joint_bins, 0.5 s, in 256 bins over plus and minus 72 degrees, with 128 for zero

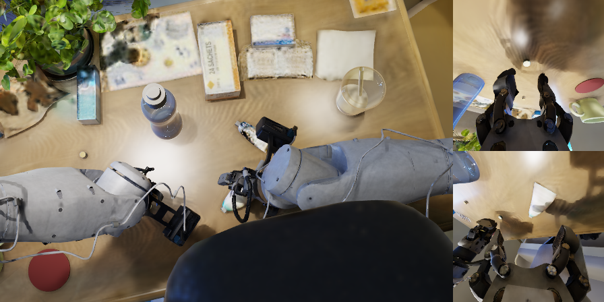R joints -29 -48 0 -123 103 55 -48, 253 -33 112, 10 31 -95, -54 -79 -31, 106. L joints -15 -62 54 -112 58 -27 -30, 275 178 60, 0 0 -100, -70 71 0, 41. Camera 187 20 1059, 16 -4 -99, -22 -97 0

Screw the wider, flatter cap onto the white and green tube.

136 100 111 143 169 94 73 224 128 128 128 128 128 128 128 85
